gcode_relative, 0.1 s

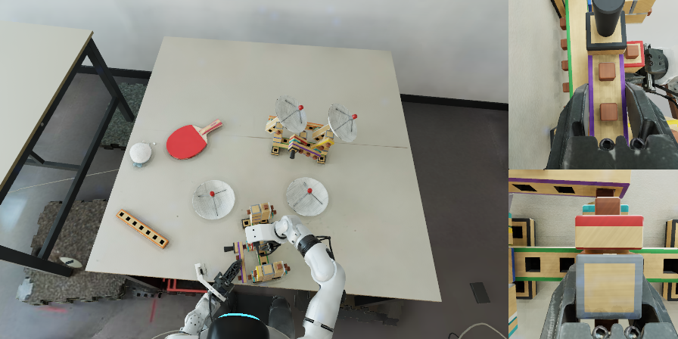R 309 -32 66, -13 47 -87, 97 25 -1, 31. L 243 35 62, 83 -56 3, -3 0 100, 31. Camera 65 -12 1050, 47 2 -88, 6 -100 1

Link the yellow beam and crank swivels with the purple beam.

T1 G91 G1 X0.0 Y0.0 Z0.0 A0.0 B0.0 C0.0 S0.0
T2 G91 G1 X0.2 Y-0.4 Z0.1 A0.0 B0.0 C0.0 S0.0
